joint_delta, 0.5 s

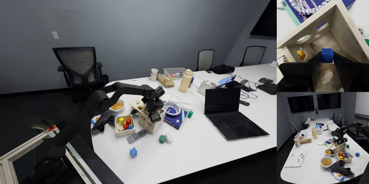R joints -17 147 120 -47 0 22, 527 -162 109, 26 -8 -96, -62 -78 -10, 26. Camera 88 -341 643, 67 46 -59, 59 -81 3

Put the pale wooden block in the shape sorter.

R505415444470502495513
